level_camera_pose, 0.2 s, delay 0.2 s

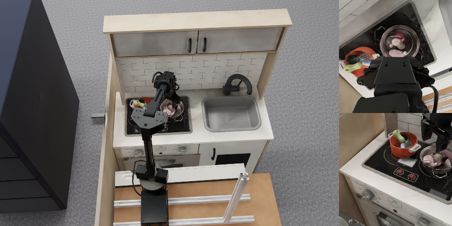R -13 1091 791, -2 100 4, 89 3 -45, 46. Camera 1172, -1 83 56, 100 1 0
R497773448498600504589503455046

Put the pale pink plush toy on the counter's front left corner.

R499777449499600501586501448046
